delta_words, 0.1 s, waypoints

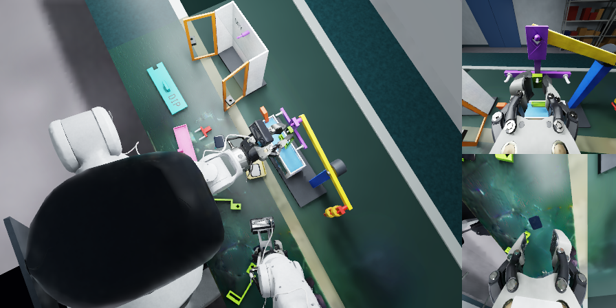R 113 1106 -41, -3 97 25, 99 0 13, 50. L 165 963 298, 86 0 51, 51 0 -86, 19. Camera 1213, 0 97 23, 100 0 0

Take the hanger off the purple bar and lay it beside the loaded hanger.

R left 1 tipaway 0 close 1 L left 2 up 4 near 5 tipright 1 close 19
